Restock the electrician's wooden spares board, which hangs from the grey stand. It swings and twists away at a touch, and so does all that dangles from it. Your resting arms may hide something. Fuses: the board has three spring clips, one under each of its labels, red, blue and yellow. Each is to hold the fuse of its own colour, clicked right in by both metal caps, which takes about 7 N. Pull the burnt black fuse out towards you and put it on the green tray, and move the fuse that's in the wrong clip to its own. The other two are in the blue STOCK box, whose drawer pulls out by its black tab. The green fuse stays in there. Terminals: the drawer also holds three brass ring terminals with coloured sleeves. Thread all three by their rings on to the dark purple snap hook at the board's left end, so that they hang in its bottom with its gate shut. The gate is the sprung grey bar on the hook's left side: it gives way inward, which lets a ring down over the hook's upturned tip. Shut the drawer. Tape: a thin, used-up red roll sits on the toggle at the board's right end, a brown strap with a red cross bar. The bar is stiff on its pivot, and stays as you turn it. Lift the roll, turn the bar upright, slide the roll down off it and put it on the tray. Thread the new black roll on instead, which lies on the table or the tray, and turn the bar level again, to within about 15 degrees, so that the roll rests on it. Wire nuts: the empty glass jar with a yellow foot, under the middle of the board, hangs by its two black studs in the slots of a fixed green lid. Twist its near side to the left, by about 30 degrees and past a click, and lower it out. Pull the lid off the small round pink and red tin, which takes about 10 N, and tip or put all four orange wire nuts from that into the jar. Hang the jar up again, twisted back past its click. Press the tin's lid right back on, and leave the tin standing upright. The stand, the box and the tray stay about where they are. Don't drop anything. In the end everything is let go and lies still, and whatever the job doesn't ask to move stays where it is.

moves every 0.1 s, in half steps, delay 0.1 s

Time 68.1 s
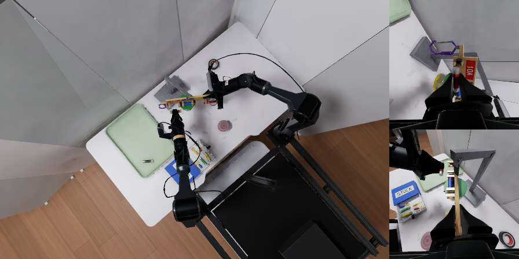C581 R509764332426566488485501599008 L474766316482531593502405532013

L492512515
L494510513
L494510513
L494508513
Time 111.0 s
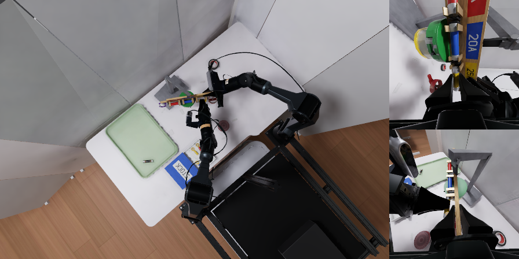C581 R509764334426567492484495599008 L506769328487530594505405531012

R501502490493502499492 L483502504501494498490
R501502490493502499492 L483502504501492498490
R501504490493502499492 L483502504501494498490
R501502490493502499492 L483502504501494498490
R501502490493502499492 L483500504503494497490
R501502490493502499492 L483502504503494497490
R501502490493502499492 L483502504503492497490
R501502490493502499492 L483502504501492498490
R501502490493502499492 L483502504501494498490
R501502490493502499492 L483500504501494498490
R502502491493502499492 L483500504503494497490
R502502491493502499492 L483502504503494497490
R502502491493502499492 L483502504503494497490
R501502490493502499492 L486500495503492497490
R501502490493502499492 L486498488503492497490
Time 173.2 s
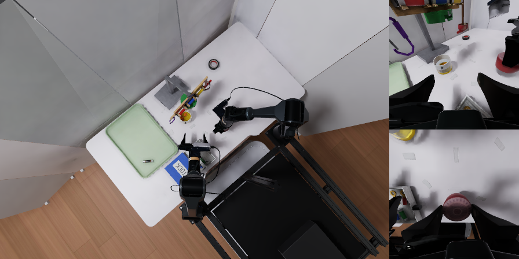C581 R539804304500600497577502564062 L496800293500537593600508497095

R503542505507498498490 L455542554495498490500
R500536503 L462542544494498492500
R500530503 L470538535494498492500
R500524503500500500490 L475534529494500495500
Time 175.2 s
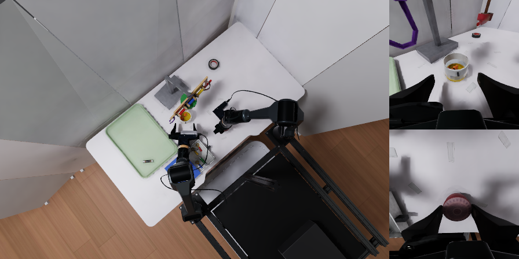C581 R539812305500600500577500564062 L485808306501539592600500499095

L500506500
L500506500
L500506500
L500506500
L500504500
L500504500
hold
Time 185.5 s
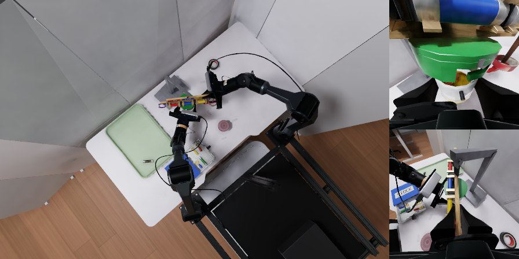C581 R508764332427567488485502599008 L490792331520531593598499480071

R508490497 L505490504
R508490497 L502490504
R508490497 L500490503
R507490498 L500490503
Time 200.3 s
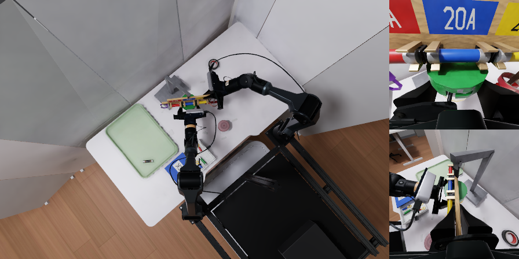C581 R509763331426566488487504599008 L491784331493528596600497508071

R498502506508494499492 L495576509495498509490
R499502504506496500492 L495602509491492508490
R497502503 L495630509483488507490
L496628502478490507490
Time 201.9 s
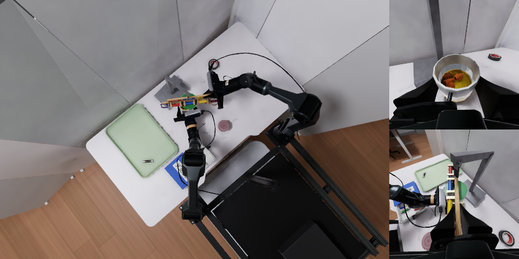C581 R509763332426567489486501599008 L485807335474520594596494528071

L525568487474512509490
L525566487474512509490
L525566487474512509490
L526566488474512509490
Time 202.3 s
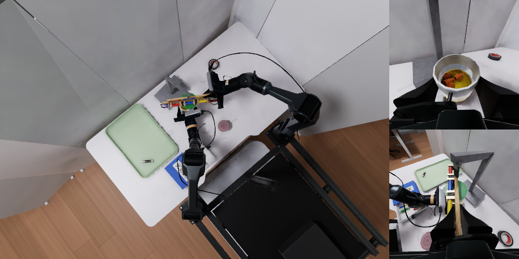C581 R509763332426567489485500599008 L485807335474520594596494528071

L526566488474512509490
L526566488474514509490
L526566488475514507490
L526566488475514507490
L527566487474512509490
L529566488474514509490
L526566488474514509490
L526566488474514509490
L527566487474512509490
L529566488474514509490
L500500500500500500490
hold
L507512498
L515538498485508505490
L520556496479510506490
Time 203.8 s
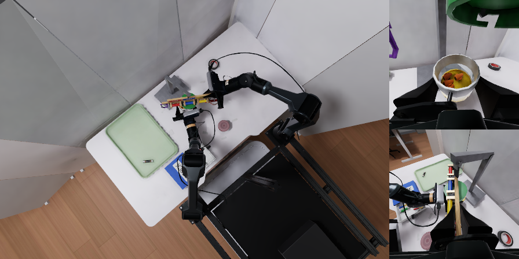C581 R509763332426567489485500599008 L483800336471511595595489530071

L521560494476510506490
L522560496476510506490
L522560496476510506490
L522560496476510506490
L522560496476510506490
L524560497476510506490
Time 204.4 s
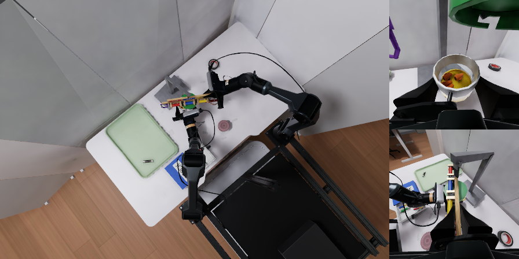C581 R509763332426567489485500599008 L482800336471512595594488531071

L521556494479510506490
L517546496482508505490
L515538498486506504490
L514536496486506504490
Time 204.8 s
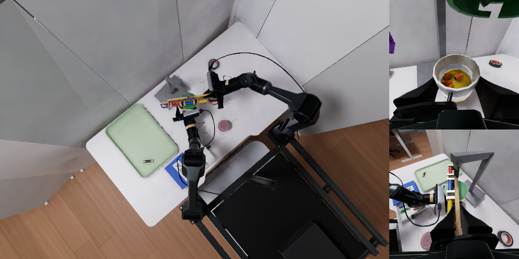C581 R509763332426567489485500599008 L483803336471514595595490530071

L514536496486506504490
L521538494479510506490
L533540489468516509490
L537542485462518510490
L533536486469516508490
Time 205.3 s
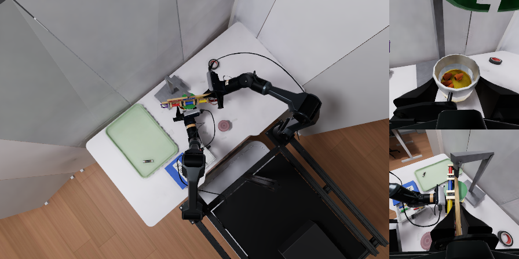C581 R509763332426567489485500599008 L484804335473521594596495528071

L529534488478512507490
L525534490483510504490
L522532490485510502490
L519532490485508502490
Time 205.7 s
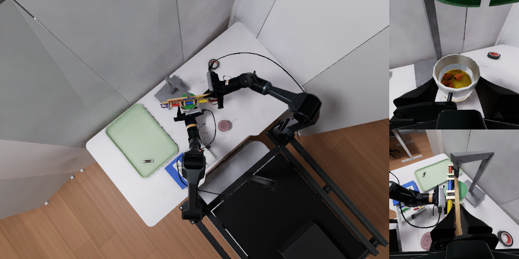C581 R509763332426567489485500599008 L485804335475524594596497526071

L518530492486508504490
L518530492486508504490
L518530492487508502490
L518530492487508502490
L518530492487508502490
L516530490487508502490
L516530490487508502490
L516530490487506502490
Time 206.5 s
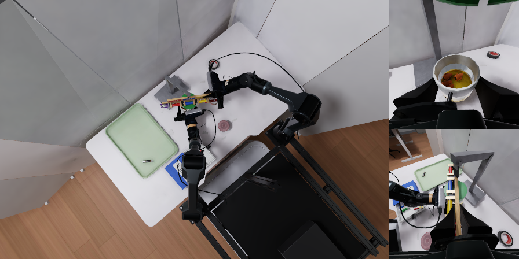C581 R509763332426567489485500599008 L486805335476525594597498525071

L515530492487506502490
L515530492487506502490
L515528492487506502490
L515528492487506502490
L515536492487506502490
L517540493487508502490
L517546493487508502490
L515550492487506502490
L514550493487506502490
L515548495490506502490
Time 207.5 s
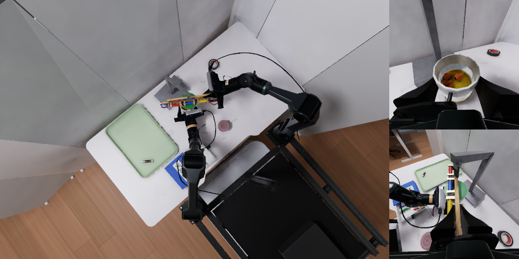C581 R509763332426567489485500599008 L486808334476526593597498525071

L514544496490506502490
L515542498492506501490
L515542498492506501490
L515542498492506501490
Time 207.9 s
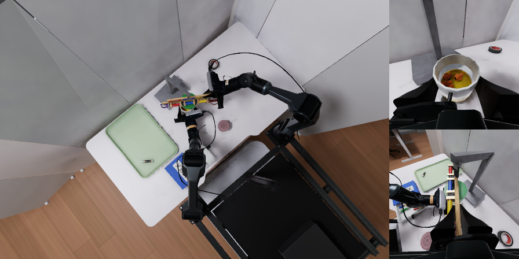C581 R509763332426567489485500599008 L486811334476527593597498526071

L515538498492506503490
L515532498492508503490
L517528499492508503490
L517526499490506502490
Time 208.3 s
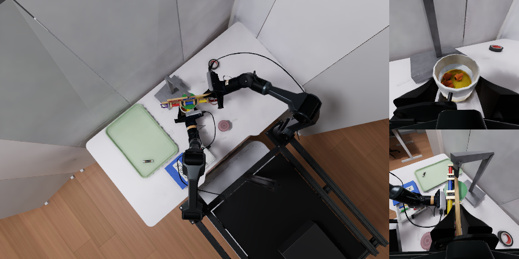C581 R509763332426567489485500599008 L486812334476526593597498526071

L515526498490506502490
L515526498490506502490
L515528498490506502490
L514528496490506502490
L514528496490506502490
L514528496490506502490
L514528496490506502490
L514528496490506502490
L514524496490506502490
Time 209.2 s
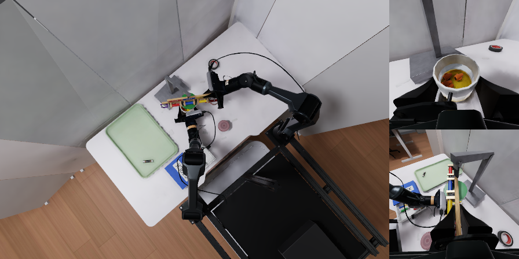C581 R509763332426567489485500599008 L486813334476526593597499525071

L513518498493506502490
L510510498
L506508500
L506506500
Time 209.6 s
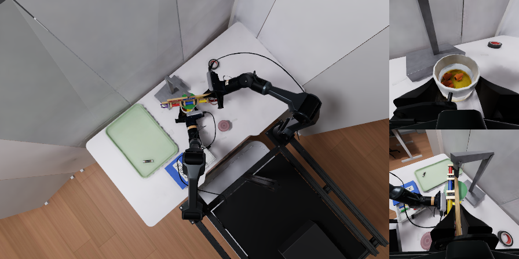C581 R509763332426567489485500599008 L487815334478529593597500523071

L504506498
L504504498
L503504500
L504504498
L504506498
L504506498
L504504498
L503504500
L503504500
L503504500
L504504498497500500516
L504504498497500500516
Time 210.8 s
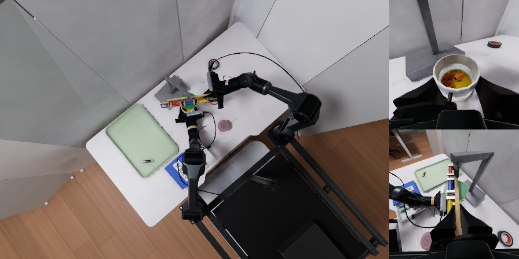C581 R509763332426567489485500599008 L487815334478529593597500523073

L503504500497500500513
L503506500
L501506498
L501508496
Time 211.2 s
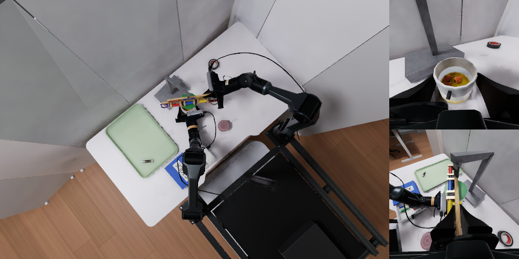C581 R509763332426567489485500599008 L487814334478528593597500523086

L501508496
L501510493497512500500
L499512489498524499500
L500516484498532499500
L496522480497532497500
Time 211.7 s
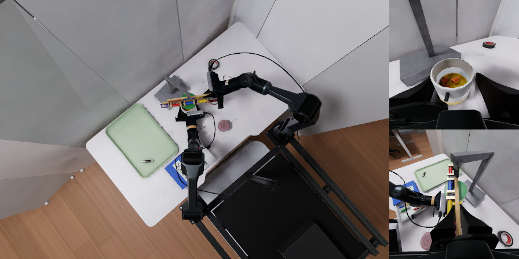C581 R509763332426567489485500599008 L488814335486527595599500514086

L499522483496522499500
L502516489497524500500
L501512493500528500500
L504514493500524500500
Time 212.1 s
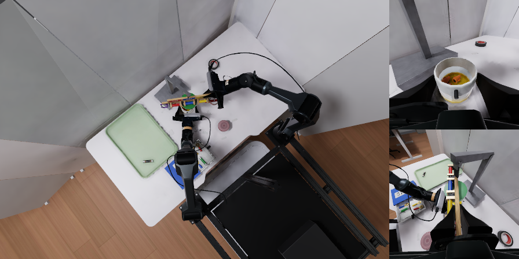C581 R509763332426567489485500599008 L489814334503526597600501497086

L498514493498516499500
L498512493497508497500
L501510493496504499500
L501510493
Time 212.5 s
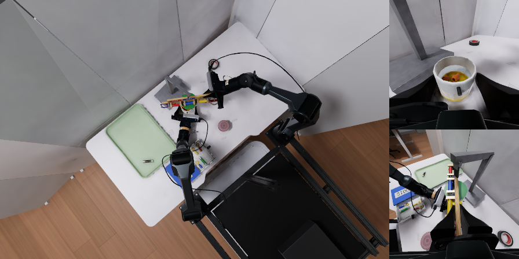C581 R509763332426567489485500599008 L489815333511525596599501489086

L498510493
L497510495
L497510495
L497510495
L497510495
L497510495
L497510495
L497510495
L497510495
L498508496
L498508496
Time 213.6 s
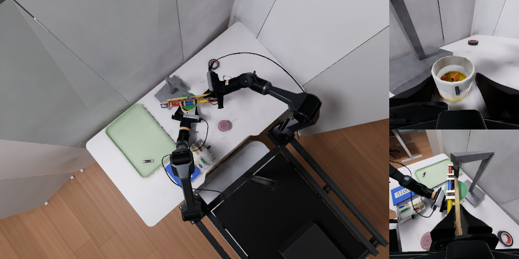C581 R509763332426567489485500599008 L489815333511526596599501488086

L500506497
L500506497
L500504497
L500504497
L500504497
L500504497
L500504497
L500504497
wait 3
L499506502500500500460
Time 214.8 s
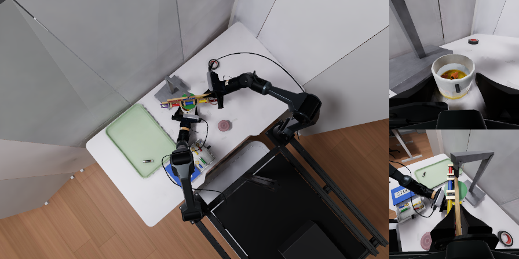C581 R509763332426567489485500599008 L489816333511527596599500489086

L496510505500500500460
L496508505501500498460
L497508503500500500460
L497508503498500499460
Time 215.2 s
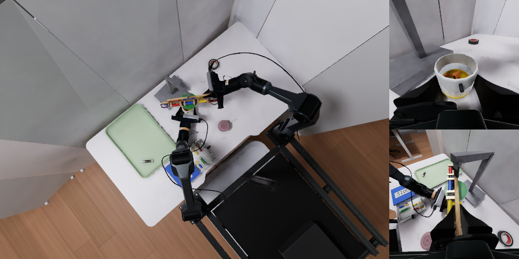C581 R509763332426567489485500599008 L489816333511526596599500488071

L497508503498500499460
L497508503
L497508503
L497478497
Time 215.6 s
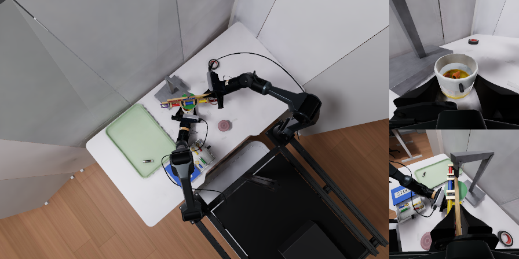C581 R509763332426567489485500599008 L489816333511526596599500488071

L498448493497502500490
L501422487497508500490
L505396488502516501490
L509390492507518501490
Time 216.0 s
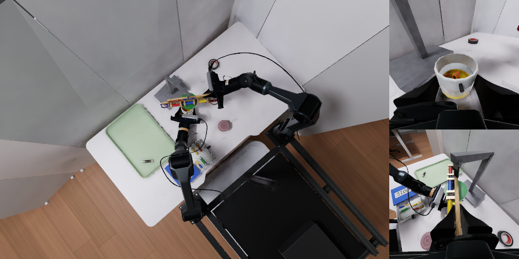C581 R509763332426567489485500599008 L488809331514531594599499486071

L511396494507518501490
L510408495507512501490
L507416498504506501490
L507438504507504501490
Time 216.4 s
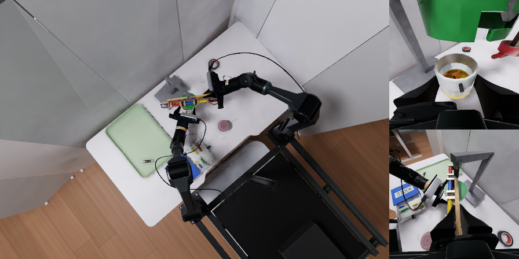C581 R509763332426567489485500599008 L489798330521530593598499479071

L509456508507502501490
L508470507507502501490
L506472505507502501490
L505470507510502501490
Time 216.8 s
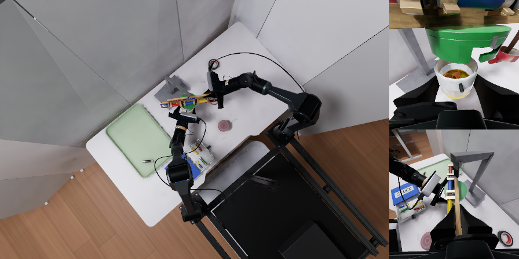C581 R509763332426567489485500599008 L489795330521531593598499479071

L505470507510502501490
L506470508510502501490
L506470508510502501490
L506470508510502501490
L505470507510502501490
L505470507510502501490
L505472507510502501490
L505472507509502502490
L505472507509502502490
L503472505507502501490
L503472505507502501490
L503474505507502501490
